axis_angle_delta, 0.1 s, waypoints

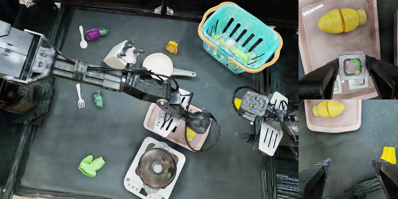R -29 -262 152, 11 34 -94, 95 -32 -1, 62. L -29 -82 57, -15 -29 -94, -92 39 2, 36. Camera -139 -1 699, 26 2 -96, 12 -99 1

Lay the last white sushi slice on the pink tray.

right position: 0.0 0.0 0.0; rotation: -0.11 -0.88 0.47 0.2; gripper: 6.2
left position: 0.9 -1.6 -1.7; rotation: -0.26 -0.08 0.96 4.0; gripper: 2.5
